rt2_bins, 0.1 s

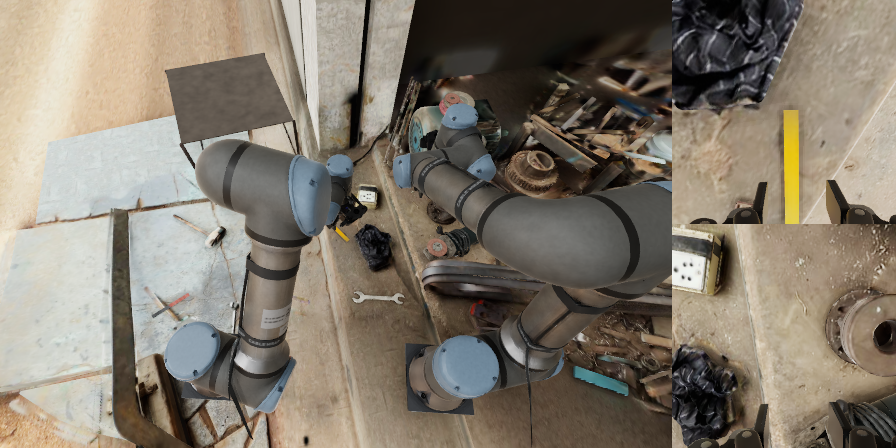R 518 -277 190, 0 0 -100, 12 -99 0, 45. L 496 -2 13, -1 0 -100, -71 71 1, 43. Camera -121 -10 1073, 50 1 -87, 5 -100 2

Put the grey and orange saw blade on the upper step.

0 128 128 128 128 128 128 126 128 128 128 128 128 128 128
